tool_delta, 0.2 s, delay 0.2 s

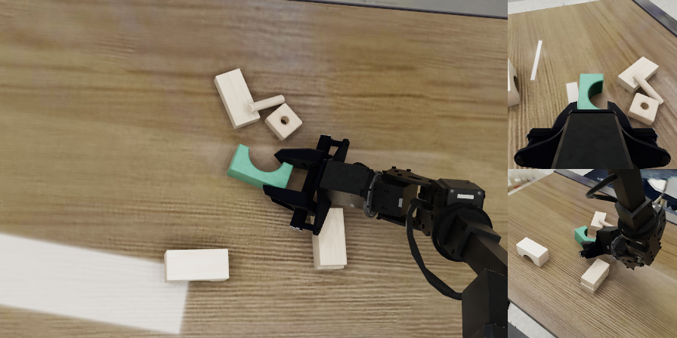R 170 703 167, -76 58 28, 34 -1 94, 33. Camera 725, 19 95 23, 98 -19 0

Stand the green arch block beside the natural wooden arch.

R508497495501501500483
